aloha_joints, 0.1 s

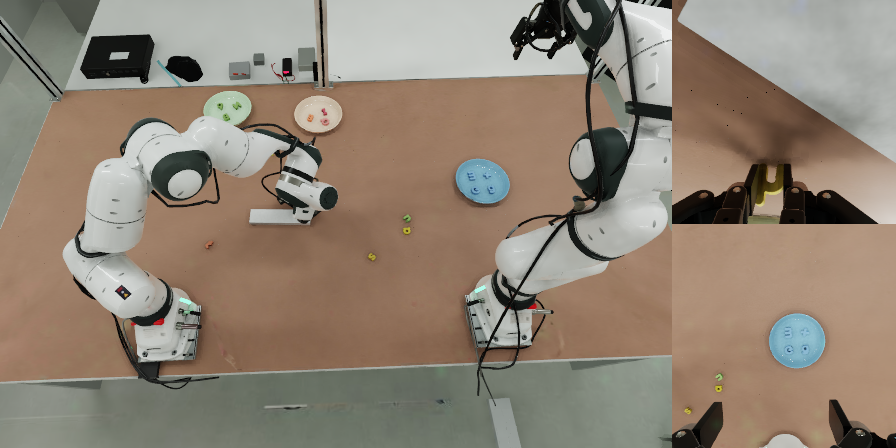R joints 0 -7 -3 -91 1 81 -2, 493 -544 523, -4 2 -100, 0 -100 -2, 89. L joints -42 38 -16 -114 69 118 32, 436 163 18, 54 46 -70, -65 76 0, 24. Camera -311 2 1197, 45 -2 -89, -4 -100 0
[-0.725, 0.671, -0.275, -1.985, 1.210, 2.052, 0.552, 0.27, 0.000, -0.117, -0.052, -1.581, 0.016, 1.417, -0.040, 1.00]

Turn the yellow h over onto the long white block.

[-0.718, 0.657, -0.280, -1.997, 1.201, 2.056, 0.563, 0.00, 0.000, -0.117, -0.052, -1.581, 0.016, 1.417, -0.040, 1.00]
